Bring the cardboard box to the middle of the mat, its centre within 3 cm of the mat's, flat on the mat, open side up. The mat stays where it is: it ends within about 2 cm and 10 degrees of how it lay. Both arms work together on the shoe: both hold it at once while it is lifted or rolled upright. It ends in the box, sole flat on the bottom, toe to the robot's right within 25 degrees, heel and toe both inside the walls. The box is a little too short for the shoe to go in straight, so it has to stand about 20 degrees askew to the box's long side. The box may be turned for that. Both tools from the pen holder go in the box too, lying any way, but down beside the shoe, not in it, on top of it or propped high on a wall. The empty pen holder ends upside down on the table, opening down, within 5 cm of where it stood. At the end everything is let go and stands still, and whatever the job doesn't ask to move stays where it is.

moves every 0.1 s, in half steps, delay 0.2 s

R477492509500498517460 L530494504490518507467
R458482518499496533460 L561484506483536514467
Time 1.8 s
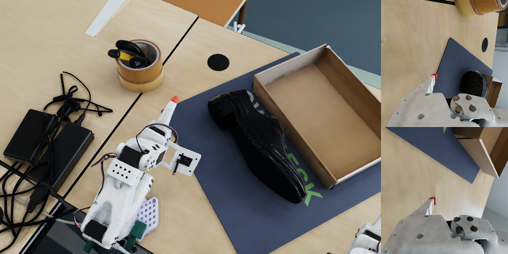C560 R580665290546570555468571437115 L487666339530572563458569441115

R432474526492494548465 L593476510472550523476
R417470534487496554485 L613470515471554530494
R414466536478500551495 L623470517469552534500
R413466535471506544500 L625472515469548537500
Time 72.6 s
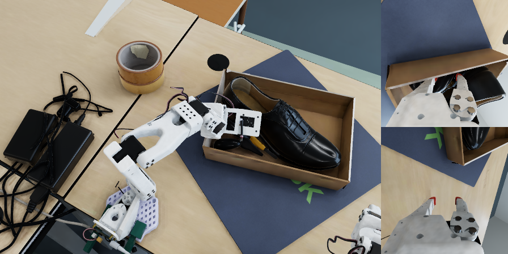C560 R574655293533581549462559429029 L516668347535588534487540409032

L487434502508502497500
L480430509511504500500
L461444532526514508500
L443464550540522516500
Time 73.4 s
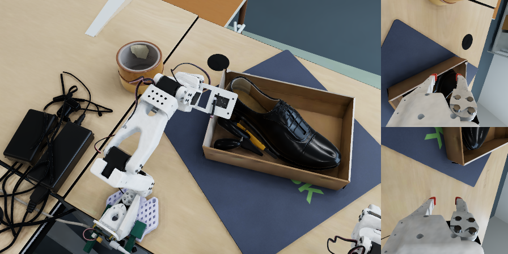C560 R574655293533581549462559429029 L500651357529579554466561428032

L423490567539524555500
L423492565533524560500
L423496562529524565500
L424494560528524569500
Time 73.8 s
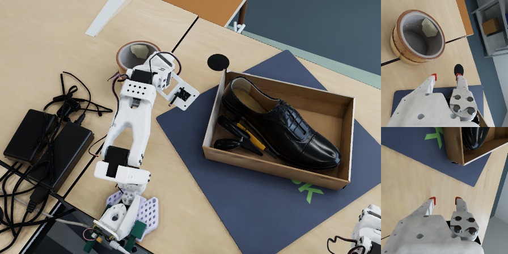C560 R574655293533581549462559429029 L483648372512566574431559458032

L427508541522524569500
L430516524518520570500
L445524508509514556500
L458526501505510544500
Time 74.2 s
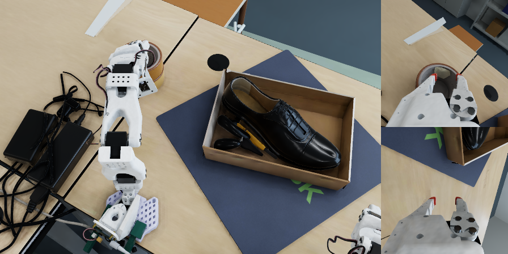C560 R574655293533581549462559429029 L467648383495551586404521482032

L482514499502506524500
L496508499500502506500
hold
hold
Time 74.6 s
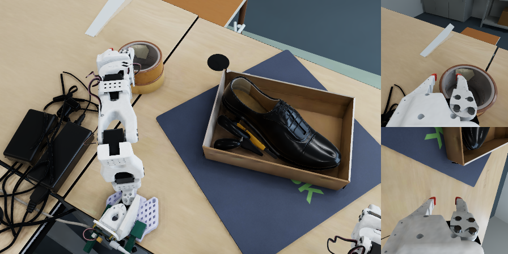C560 R574655293533581549462559429029 L459651383487545588401496487032

hold
hold
L503508500499502501489
L503516500499502501489
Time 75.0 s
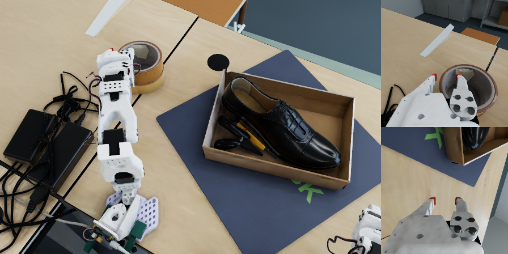C560 R574655293533581549462559429029 L459652383486545588401495487032

L501528499499500499492
L503532500
L503528500
L503524500
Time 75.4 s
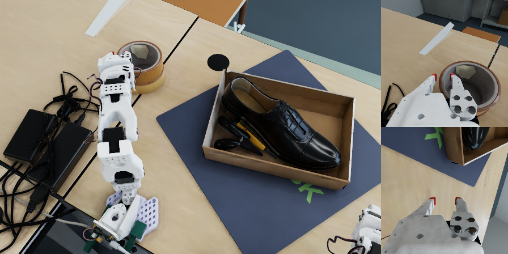C560 R574655293533581549462559429029 L459655383486545588401495488022

L503512500
L503506500
L503504500
L503504500
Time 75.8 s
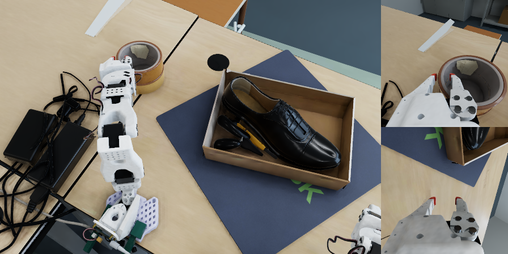C560 R574655293533581549462559429029 L459658384486544589401495488021

L503504500
L503504500
L503502500
L503502500
L501504499
hold
L503504500
L503504500
hold
L501504499497500500479
L501502499500500500479
L501504499499500499489
L500504497497500500491
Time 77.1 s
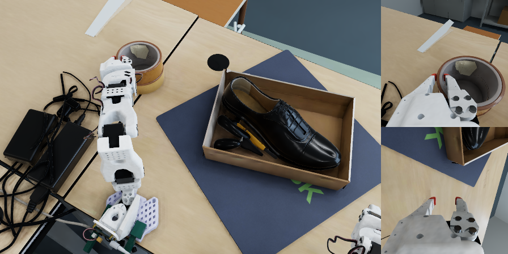C560 R574655293533581549462559429029 L459658384487544589401495488011

L501504499497500500491
L501504499499500499491
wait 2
L499488499500498497491
L499476499501496493491
L499460499510490481491
L499452501517484469491
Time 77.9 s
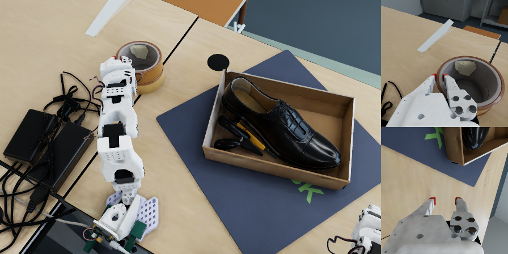C560 R574655293533581549462559429029 L459658384487545588401495488010

L500452503528474449491
L503454506539470434491
L506458506546468424491
L509458508547470417491
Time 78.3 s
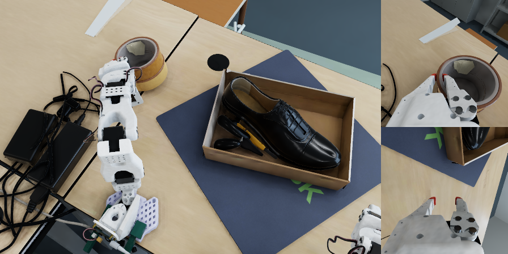C560 R574655293533581549462559429029 L459658382487547587408526472010

L516462510547476417491
L523470511546482416491
L527484510538486412491
L527488510536490409491
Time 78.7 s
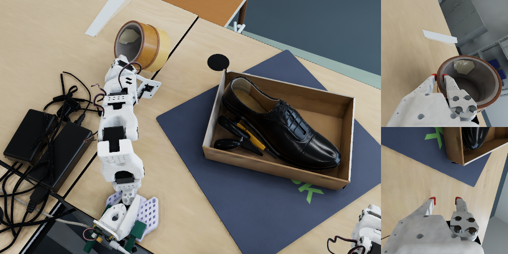C560 R574655293533581549462559429029 L460656383488533594450580466009

L530484510534494410491
L535486509530498406491
L538490507527500406491
L540490505524502404491
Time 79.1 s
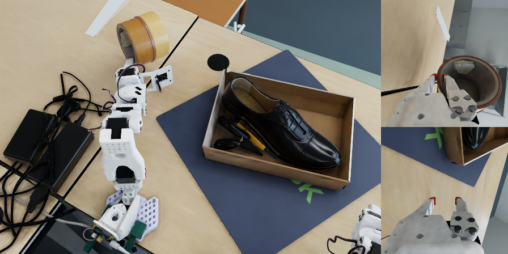C560 R574655293533581549462559429029 L466660384495522597517596479009

L540488505520504405491
L541488504517506402491
L540488502514506408491
L537490502512508414491
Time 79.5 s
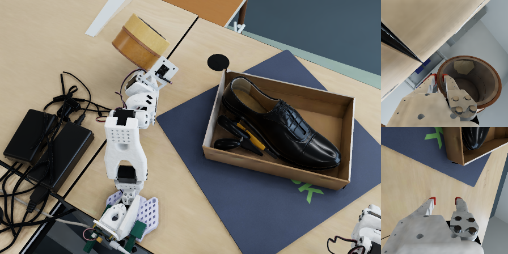C560 R574655293533581549462559429029 L473663384505515599578562487009

L528492502512506436491
L520494505514506460492
L513494510515504479492
L510498510515502493492
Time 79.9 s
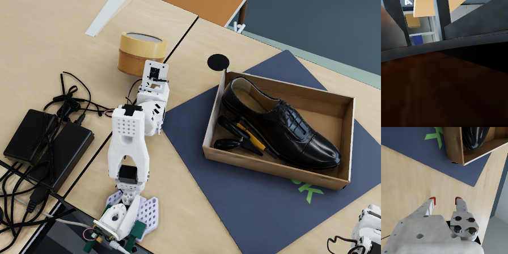C560 R574655293533581549462559429029 L478668382512512599598513486009

L507502507511502497492
L507504504507502498492
L507496504506502497492
L506492506
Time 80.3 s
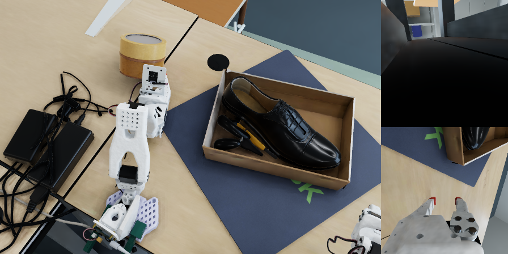C560 R574655293533581549462559429029 L479669383513504599599508487009

L507492504
L506492503
L506492503
L507492504
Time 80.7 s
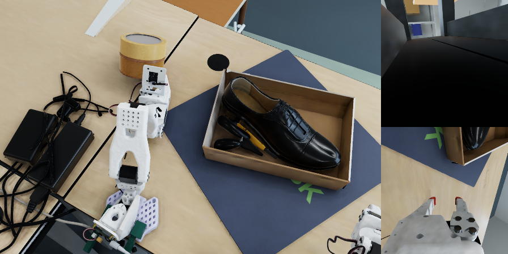C560 R574655293533581549462559429029 L479669383513503599599508487009

L506492503
L506492503
L507492504
L506492503
L506492503
L506492503
L507492504
L507492504504502499514
L506492503504502499509
L506492503504502499506
L506490503
L504490504
L504490504
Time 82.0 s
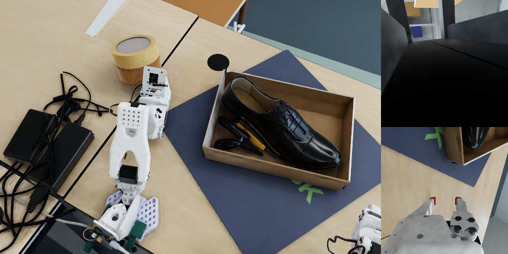C560 R574655293533581549462559429029 L479671383513505599599508486018

L506488497
L504488490504502499500
L501490479500502500500
L500488475
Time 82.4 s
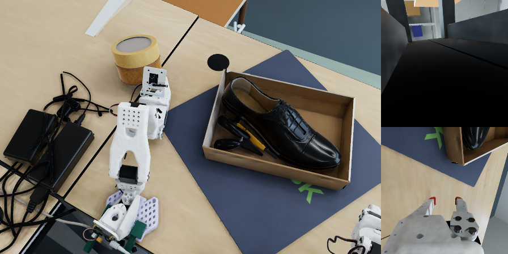C560 R574655293533581549462559429029 L479671383513504599599508486018

L502488469499502499500
L504486467497502500500
L505474466499504499500
L507464467499504499500
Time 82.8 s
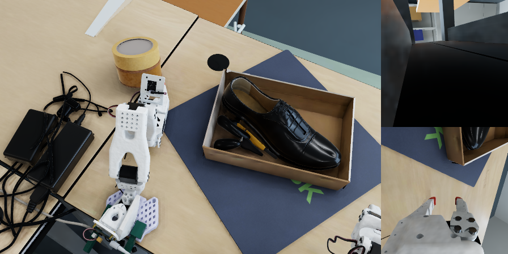C560 R574655293533581549462559429029 L478671376514510599599508486018

L508444474494504500500
L507430479490504502500
L505432483492502500500
L505436486494502500500
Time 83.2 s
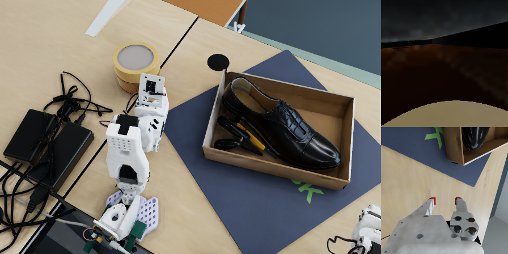C560 R574655293533581549462559429029 L479664370515515598598508483018

L506460494
L506480500
L504488501
L504490501
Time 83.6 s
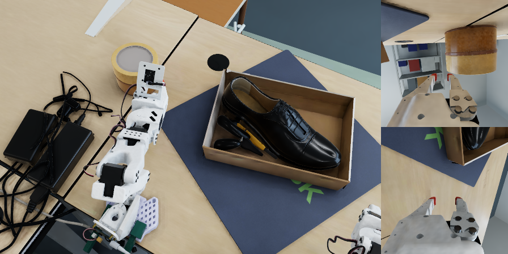C560 R574655293533581549462559429029 L479656367515523596598508482018

L504490501
L504490501
L504490501
L504490501
L504490501
L504490501
L504490501
L504490501
L504490501
L506484491503504503522
L507478484503506508522
L508472474503510517515
L509472465502512521500
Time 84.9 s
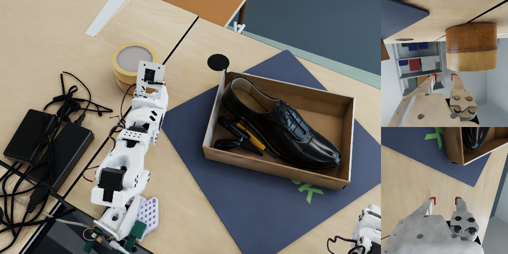C560 R574655293533581549462559429029 L479654367516522596598508482030

L511470463505514521500
L509470465503514523500
L507474470502512518500
L507476476504510513500
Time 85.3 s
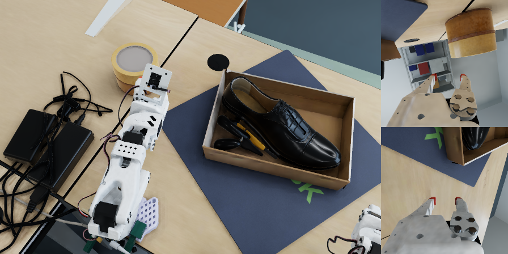C560 R574655293533581549462559429029 L481650360520527594594523474039

L507480487506508506500
L504486496506504500500
L504490499
L503492497
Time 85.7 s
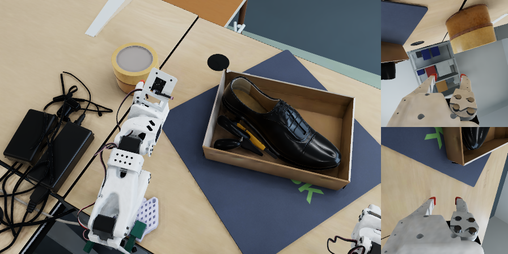C560 R574655293533581549462559429029 L481648356522530593590530469039

L503492497
L504492499
L503494500
L501492499
L501494499
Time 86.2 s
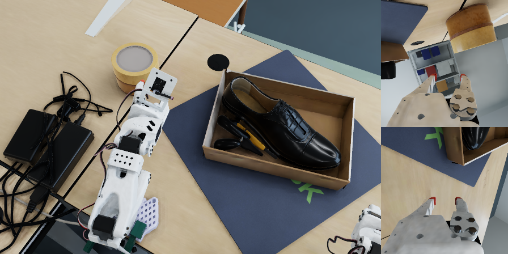C560 R574655293533581549462559429029 L481648356522529593590530469039

L504494499
L501492499
L501492499
L501492499
L501492499
L501492499
L501492499
L503492500
L503492500
L501494499
L501494499
L503492497
L503492497
L503492500
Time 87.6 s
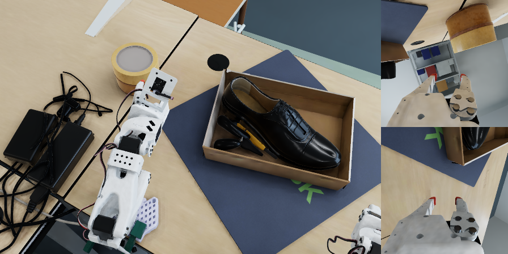C560 R574655293533581549462559429029 L481648356522529593590530469039

done
